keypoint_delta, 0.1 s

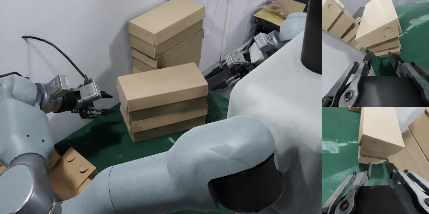R 156 755 971, -71 69 13, -30 -47 83, 40. L -143 756 873, 65 54 53, 29 47 -83, 45. Camera 888, 0 66 75, 100 0 0

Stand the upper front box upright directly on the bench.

R486511500503503496500499503 L510510500499497506501500498
